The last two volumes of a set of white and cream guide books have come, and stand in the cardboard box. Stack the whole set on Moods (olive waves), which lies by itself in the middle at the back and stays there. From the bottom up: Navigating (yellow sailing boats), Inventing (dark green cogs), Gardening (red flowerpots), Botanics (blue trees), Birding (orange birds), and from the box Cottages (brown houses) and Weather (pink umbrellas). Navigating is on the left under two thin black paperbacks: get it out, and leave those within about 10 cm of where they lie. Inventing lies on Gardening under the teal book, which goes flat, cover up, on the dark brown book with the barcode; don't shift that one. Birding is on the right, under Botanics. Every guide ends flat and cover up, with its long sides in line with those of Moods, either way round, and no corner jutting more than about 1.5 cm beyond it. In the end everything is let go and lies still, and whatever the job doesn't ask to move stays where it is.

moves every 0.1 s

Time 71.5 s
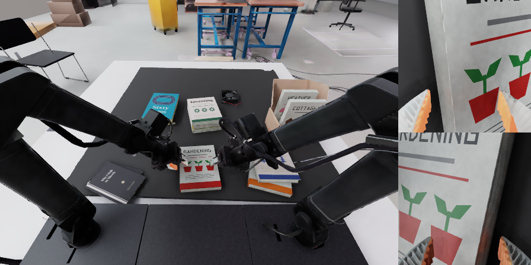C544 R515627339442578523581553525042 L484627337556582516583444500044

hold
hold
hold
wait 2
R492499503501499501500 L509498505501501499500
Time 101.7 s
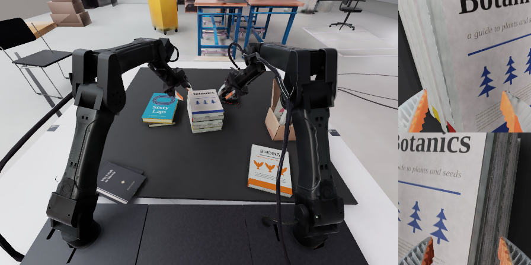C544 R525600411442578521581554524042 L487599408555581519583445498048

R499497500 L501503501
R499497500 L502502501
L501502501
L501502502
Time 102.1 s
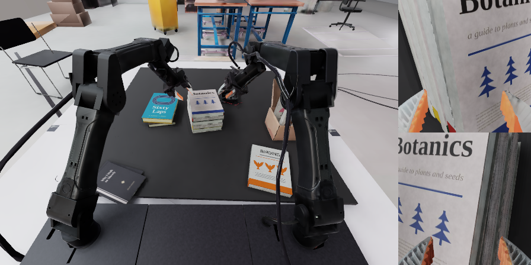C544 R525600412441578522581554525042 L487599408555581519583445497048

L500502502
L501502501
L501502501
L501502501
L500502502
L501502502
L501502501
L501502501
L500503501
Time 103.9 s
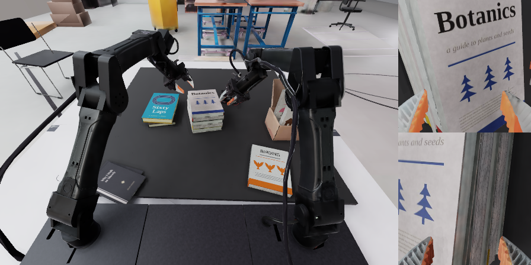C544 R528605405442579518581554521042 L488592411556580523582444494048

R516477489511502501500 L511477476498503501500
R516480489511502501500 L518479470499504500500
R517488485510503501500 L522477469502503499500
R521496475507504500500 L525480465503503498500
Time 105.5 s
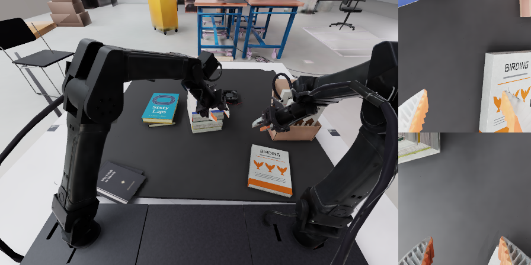C544 R556609369447578535584553510042 L522600372558581508581444480048

R521503468504502499500 L527490472504502497500
R520504465503502500500 L527491472503501497500
R518505463502502500500 L526493472503501497500
R518506462502502500500 L525498471502501498500
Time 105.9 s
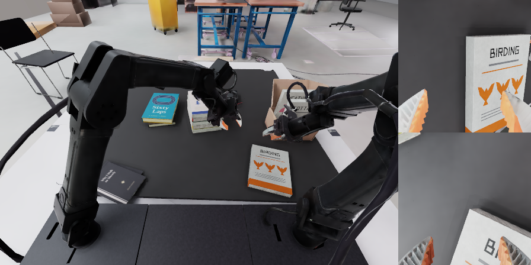C544 R564612359450577539585552506042 L532603362559581506579444476048

R517506462 L525502471501501499500
R510504472 L516499481
R509504473502499500500 L516502481501500499500
R510506470502500500500 L517508479
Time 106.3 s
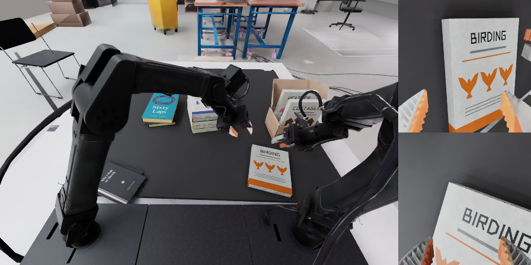C544 R570613352451577541585552505042 L539603354560580505578443473048

R514507463502502500500 L521513475500500500500
R516508461501502500500 L525518469500502500500
R512509459500501502500 L522528473499502501500
R507512457498500504500 L516535479499502501500
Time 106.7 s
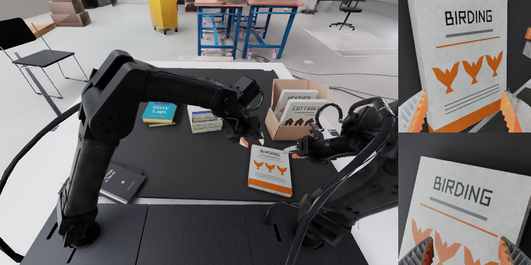C544 R579616341454577545586551499042 L548608345561579502576443469048

R504516463499499503500 L508539489500501502500
R502518471500498502500 L502536495
R500519478 L500530498500500501500
R497513485 L500518499
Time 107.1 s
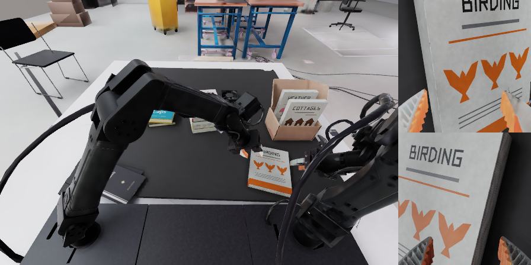C544 R582621334454577544585553497042 L549619343559581500577444469048

R492511492502498500500 L501515499
R489510496 L500515497
R488511497 L499517496
R490508499 L498518495499500502500
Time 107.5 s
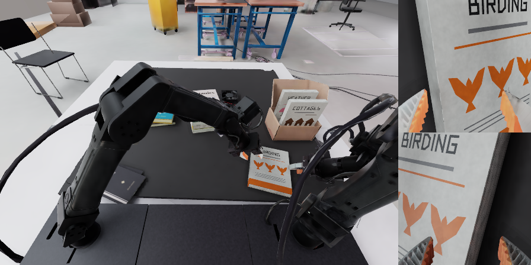C544 R581624332454577545585552499042 L549622343560580500576444469048

R491507499 L499516495
R491507499 L499514495
R490508498 L500512495
R489508498499501503500 L499512495
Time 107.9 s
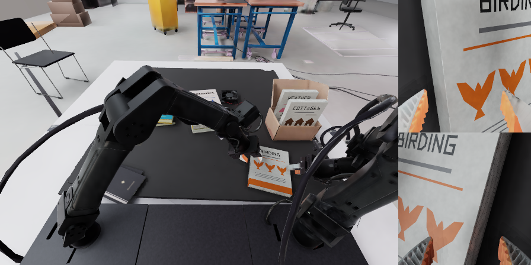C544 R581626333455577545586551500042 L550625343559581500577444469048

R490506497499501503500 L498511495
R491504497499501503500 L497510495
R492502496499501503500 L497508496
R491502496499501503500 L497506496
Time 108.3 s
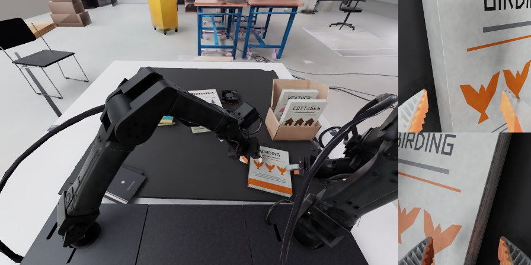C544 R580627333455577545586551500042 L550627342559581500576444468048

R491502495499501503500 L497505496
R491502495499501503500 L499503498
R493501496
R496499499
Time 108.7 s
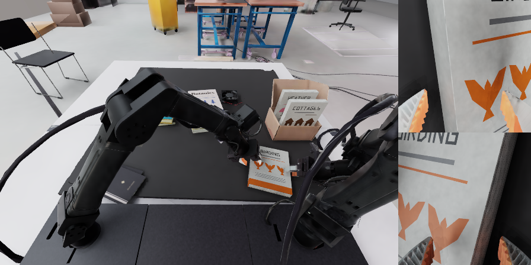C544 R578628332453576545585553499042 L549628341558581500577445468048

R499498500
R500499501
R500499500
hold
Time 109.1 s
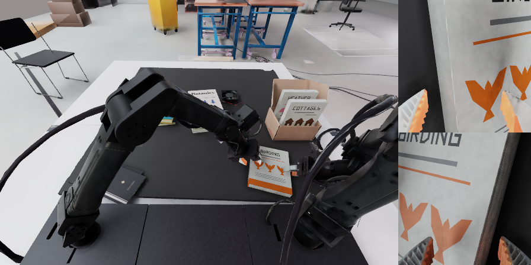C544 R578627332453576545585553499042 L549628342558581500577445469048

hold
hold
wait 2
R495500501 L501498500
R490500503 L503497501501501499500
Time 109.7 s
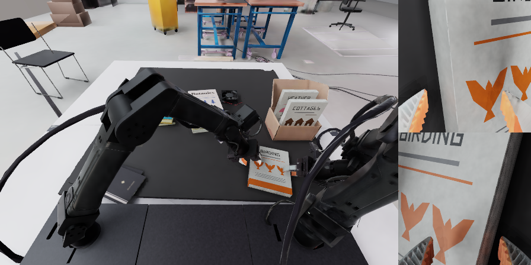C544 R577627332453576545585553499042 L549628342558581500577445469048

R486500504500500501500 L502498501
R487500505 L502499502
R489499503500501504500 L505497500501501498500
R489499500499501506500 L509495498500502496500
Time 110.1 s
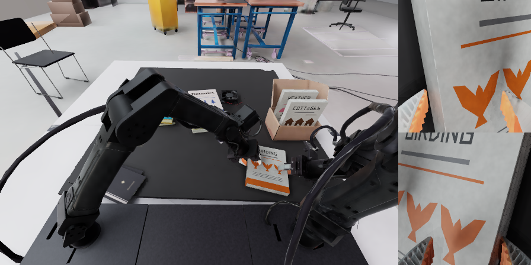C544 R574627334453576545585553500042 L549629342558581500577445469048

R490498499499501507500 L513490496501503494500
R489498499499500507500 L515487494501504493500
R488497499500499507500 L518485493501505492500
R487497498500499508500 L520482493501505490500
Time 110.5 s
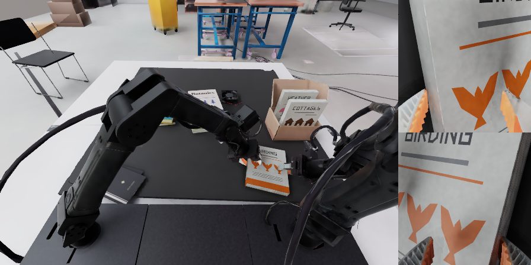C544 R574627334453576545584553499042 L549629342558581500577444469048

R486497498500499508500 L522481492501506489500
R485496498500499509500 L523480491501506489500
R488497499500499507500 L521480494501505490500
R490498500500499506500 L519479496502504491500
R492498500501499505500 L518479497502504491500
R492498500501499505500 L518479497502504491500
R491498500501499505500 L518479497502504491500
R491498500500499505500 L518479497502504491500
R491498500500499505500 L518479497502504491500
R492498500501499505500 L518479497502504491500
R492498500501499505500 L518479497502504491500
R492498500501499505500 L518479497502504491500
R492498500501499505500 L518479497502504491500
R490494502502499506500 L527470497503504488500
R489491505504499506500 L536460496504505485500
R489487506504499506500 L535455497504505485500
R489484506504499506500 L534451498504505485500
R488479506503498506500 L531446497504506484500
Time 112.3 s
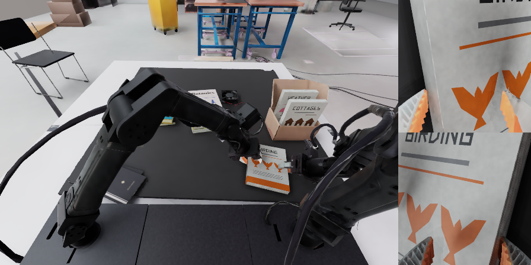C544 R574626335454576547585552499042 L550628343557582501578446469048

R487474507503498507500 L529442497503506484500
R486471507502498507500 L528437498503506484500
R487470506502499507500 L528432499504506483500
R488477504501499507500 L528434498504506482500
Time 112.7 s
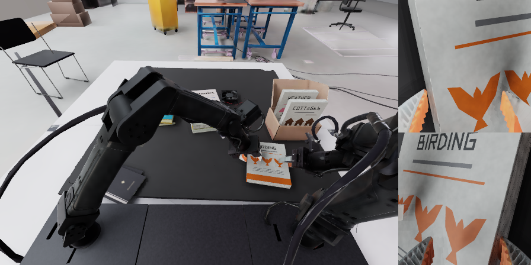C544 R573620337455575548586551502042 L549626344556583501579447470048

R487478503500499507500 L527431498504507482500
R488484502500499507500 L527432497504507482500
R490485502501499506500 L529432498505507481500
R492489502501499506500 L530433497505507480500
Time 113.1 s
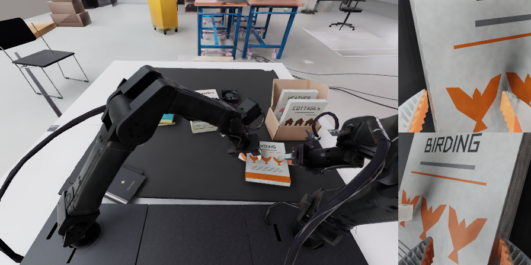C544 R572618337454575547585552501042 L548625344554584500581448471048

R492490502501499506500 L530435497505507480500
R493490503502499505500 L531434497506507479500
R493490503502499505500 L531434497506507479500
R493485504502499505500 L529431498505507480500
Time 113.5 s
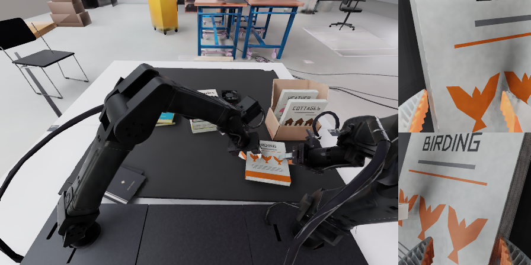C544 R572617337453575547585552501042 L548623344555584501580448471048

R491478504502499505500 L527430498505507481500
R490471505502498504500 L526428498505507481500
R489476503501498504500 L525433496504507482500
R489484500500498505500 L525441493504508483500
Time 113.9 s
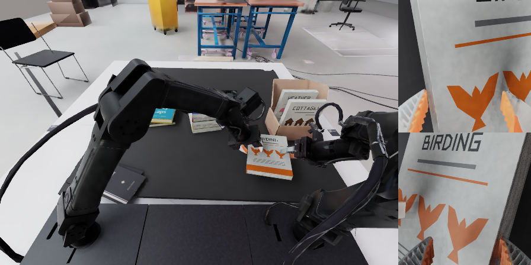C544 R572611339454574549586551502042 L549616347557582503579446471048

R490493497499499506500 L525449491503508483500
R490495497499499506500 L526452490503508483500
R491495498499499505500 L527452491503508483500
R491495499500499505500 L527451491503508483500
